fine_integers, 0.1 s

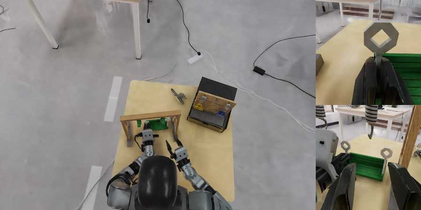R 261 -47 120, 86 50 -6, 51 -86 0, 37. L 366 85 39, 98 18 -11, 18 -98 1, 4. Camera 9 22 1073, 42 1 -91, 7 -100 2
26133,-4673,11961,-19874,-5439,-18708,3668,36556,8487,3901,-22481,-2146,-20130,441

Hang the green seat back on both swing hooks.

26118,-4663,11978,-19872,-5435,-18724,3646,34991,8199,4861,-22360,-2026,-20351,0
